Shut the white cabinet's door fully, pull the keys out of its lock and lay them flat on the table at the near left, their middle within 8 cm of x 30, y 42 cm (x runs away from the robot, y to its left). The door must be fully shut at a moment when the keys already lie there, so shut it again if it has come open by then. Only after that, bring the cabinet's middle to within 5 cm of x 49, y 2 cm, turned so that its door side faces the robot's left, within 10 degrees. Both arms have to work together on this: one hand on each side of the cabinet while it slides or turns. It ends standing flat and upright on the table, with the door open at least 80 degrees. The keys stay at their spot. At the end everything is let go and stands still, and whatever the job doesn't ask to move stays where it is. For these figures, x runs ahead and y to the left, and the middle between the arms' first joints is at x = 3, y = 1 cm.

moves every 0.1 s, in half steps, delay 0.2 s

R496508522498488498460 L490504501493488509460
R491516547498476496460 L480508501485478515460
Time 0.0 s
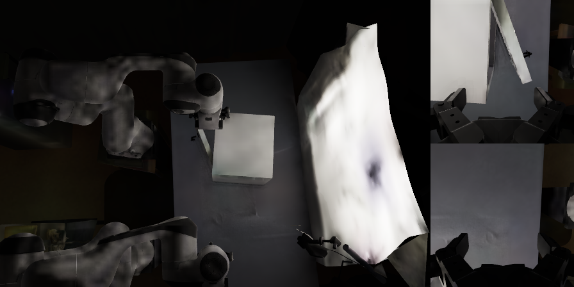C576 R492802225496600497400496496085e377714222 L492798348500600502400500501085e374714347

R487522569496466494460 L472512500478468524460
R482530581495462492460 L470514500472462528460
R478534584495460492469 L474516498470460530460
R476534582497460492482 L476516498470458530460
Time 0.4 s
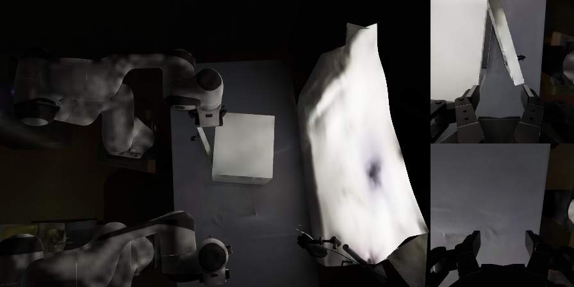C576 R492803233498600494401497483044e377714221 L488799349493600494401492490042e375714347

R474532580497458492494 L478518496472458532473
R473530578499458492500 L479516493472460532488
R473530578499460492500 L479516493470460532500
R471530578499460492500 L479514493470460532500
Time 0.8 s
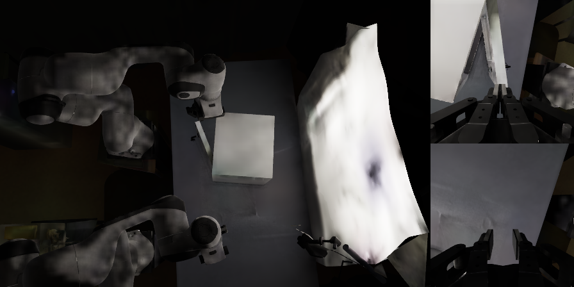C576 R491807243502600491406499466025e377714218 L483801350484597480405479475002e377712347

R471530578499460492500 L478514496470458532500
R474532580498460494500 L478514496470458532500
R474532580498460494500 L478512496470460532499
R476534580498460496500 L480512495470460532499
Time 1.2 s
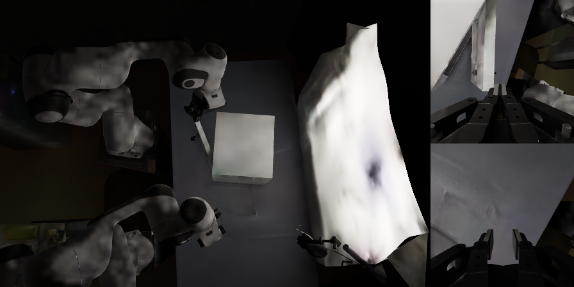C576 R489810255509599489415502447025e377715216 L479803350477590463416463462001e382711348

R477538580498460496500 L479514493470460532499
R480542582498460498500 L479514493470460532499
R482544581496458500500 L477516494470458532499
R482546583496458500500 L477518494470458532499
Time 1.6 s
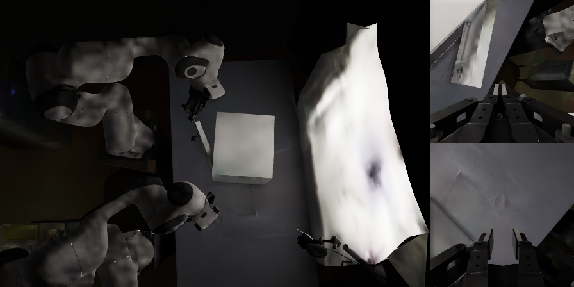C576 R486813266516598489427505431025e378714215 L474805350474581447430446453001e385710349

R482546583494458500500 L479522489468458532499
R484544581494460500500 L481526487468460532499
R486542581494460498500 L487532485468460532499
R488538581492458499500 L491536483468460532499
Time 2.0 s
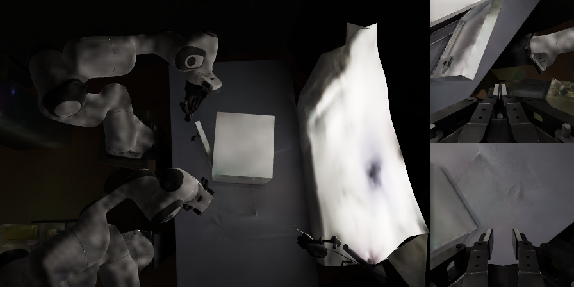C576 R483817278521597492443505418025e382712216 L471807351475569432448431449001e390708350

R490536583492458497500 L497540480468458532499
R490536585492458497500 L499544480468458532499
R490536581492460499500 L503546480470462532499
R491536573492464501500 L505544482474466528499
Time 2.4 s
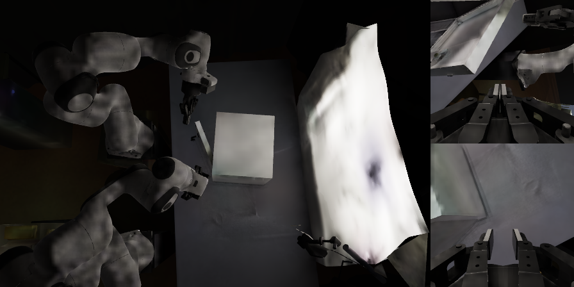C576 R481821289526596494460505408025e387710219 L469811349482556419468419451001e396707352

R492532563492470501500 L509540483478470524499
R495526544494478502500 L509530487485478517499
R497522538496482502500 L509526489487480515499
R498520532496484500500 L509522491489482513499
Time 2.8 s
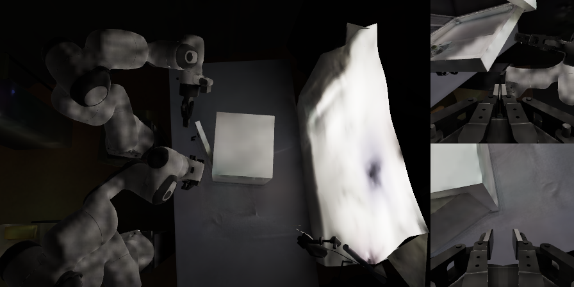C576 R479824299529595495476503403025e393708223 L468816347488544411485410458001e403707355

R498518532496484500500 L509520491489482513499
R496520530496486500500 L508522493491484513499
R496520528496486502500 L508522493491484513499
R498520528496486502500 L507522491491484511499
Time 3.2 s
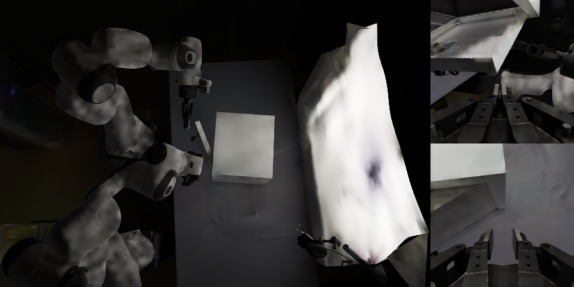C576 R479825302531595496482502402025e396708225 L468818346492539408492408461001e407707356

R498520528496486502500 L507522491491484511499
R500518524496490502500 L508520493491486509499
R499516518498492502500 L508516495493490509499
R501516512498494502500 L508514495494492506499
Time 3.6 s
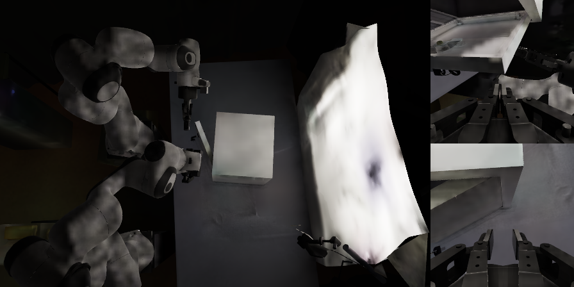C576 R478826305531595497487501401025e398708226 L469820345495536407497407464001e409707357

R503514508 L508510495496492504499
R503514508 L508508497496494504499
R503512508 L508508497496494504499
R503512508 L506508498498494504499
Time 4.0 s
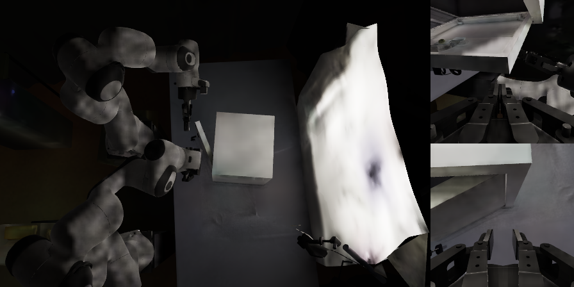C576 R478826306531595497489501401025e399707227 L469821345496535406499406465001e411707358

R502510506 L504508498
R502506504 L502506498
hold
R504498498
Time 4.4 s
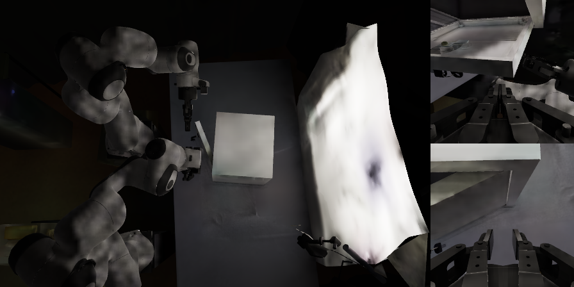C576 R478828307530595497491500400025e401707228 L470822345498534406501406466001e412707358

R504496496
R502496496
R500496496
R500496496
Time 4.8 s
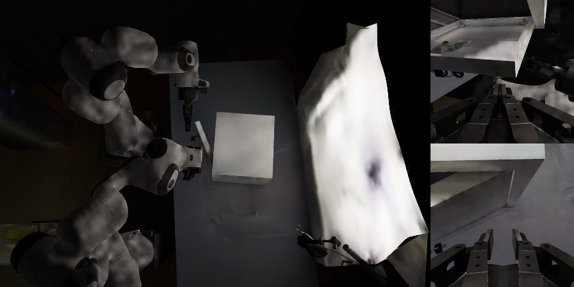C576 R478829308530595497491500400025e402707229 L470822345498534406502406466001e413707359

R500496496
R500496496
R500496496
R500496496
R501498510 L521492509500500498499
R502500524500500496500 L543488517500498496499
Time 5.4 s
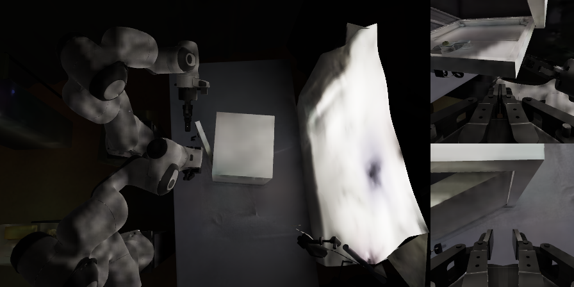C576 R478829308530595497491500400025e402707229 L470822345498534406502406466001e413707359

R503502536 L558490524499498492499
R501506548500502496500 L566494529499498490499
R500512554 L566500529499500488499
R500520558500504500500 L566506527497502486499
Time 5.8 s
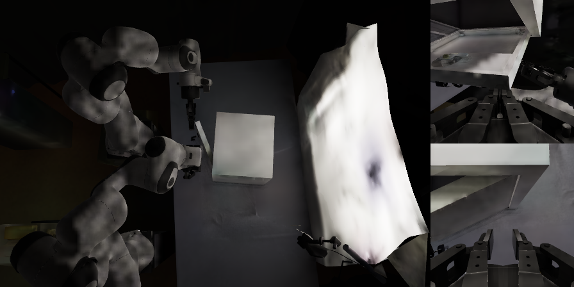C576 R479827309533594497492500400025e402707229 L475820346502534406500406466001e414707359

R502524564 L566510523497504484499
R505526568500504502500 L566512519497506482499
R507526576 L561512516497506484499
R510526580498504504500 L557512512497506484499
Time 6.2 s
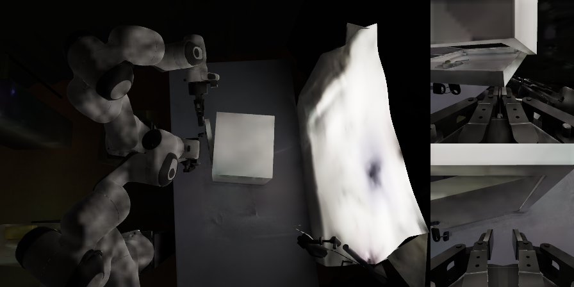C576 R480827316537593498493500400025e406707233 L484819350508534406496406465001e418708360

R514528587498504504500 L551510508497506484499
R517530595498504504500 L547508507497506484499
R519532595498506506500 L532508506497506488499
R516532589498506506500 L520508505497506492499
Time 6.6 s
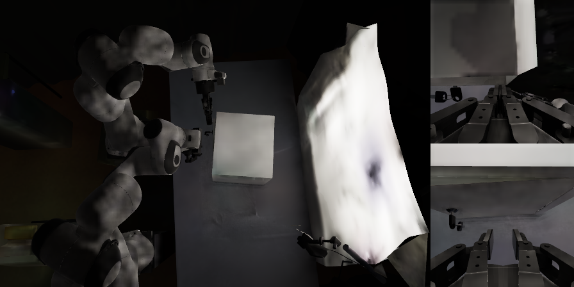C576 R482828326539592498494501400025e416708238 L492820351511534406490407465001e424709361

R515532577498506506500 L510506505498508494499
R506526556498506506500 L506506504498508494499
R499524548498504504500 L506504504498506494499
R497518542 L506504504498506494499
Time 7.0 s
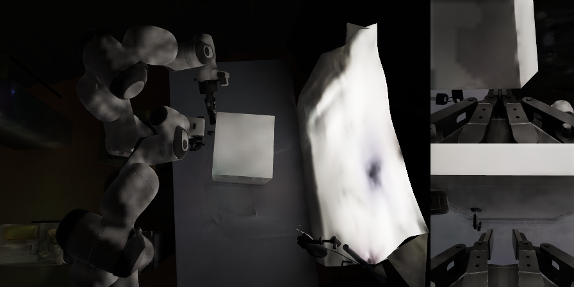C576 R486831337539592498493501400025e428710244 L495820351511533406488407465001e427709361

R495516538 L504504504498506496499
R495514536 L504504504
R496516534 L504504504
R498516532498506502500 L504504502
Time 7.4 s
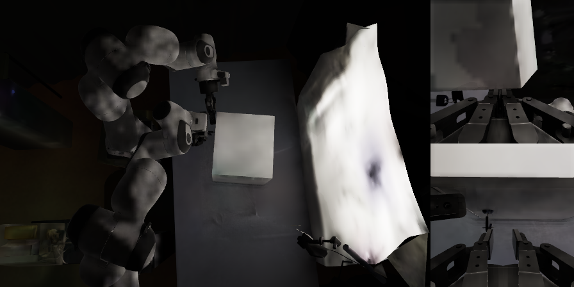C576 R487832342538592498494501400025e434713247 L495820351510532406486407467001e428710362

R498518530498506502500 L502504502
R498518530 L502504502
R496518524 L500504502
R493518519 L500504502
